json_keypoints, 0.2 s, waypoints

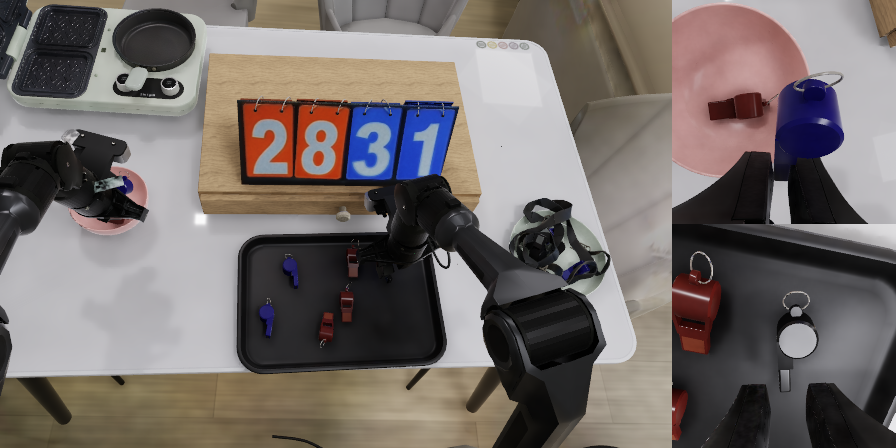R 341 -206 55, -1 -1 -100, 22 -98 1, 17. L 421 248 123, 28 -10 -95, -37 -93 -2, 7. Camera -9 -8 869, 47 -11 -88, -6 -99 10
{"right": {"points": [342.1, -205.0, 175.3, 337.5, -187.8, 55.1, 345.5, -224.0, 55.4]}, "left": {"points": [386.9, 259.1, 237.0, 416.0, 235.3, 122.3, 425.9, 259.9, 122.7]}}

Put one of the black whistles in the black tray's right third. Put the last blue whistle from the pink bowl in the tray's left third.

{"right": {"points": [336.0, -238.6, 214.0, 337.3, -216.0, 93.8, 343.8, -263.1, 94.4]}, "left": {"points": [386.7, 259.1, 237.1, 417.2, 238.3, 122.4, 424.7, 256.9, 122.8]}}
